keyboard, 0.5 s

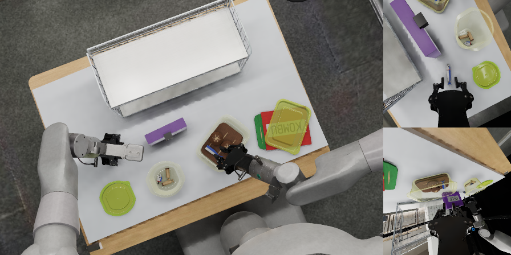R 86 1268 25, -60 75 27, -61 -22 -76, 21. L -212 1330 37, 34 94 -2, -8 1 -100, 33. Camera 1378, 0 100 8, 100 0 0

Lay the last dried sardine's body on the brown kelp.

R> x1 L> d9 f28 k1 q2
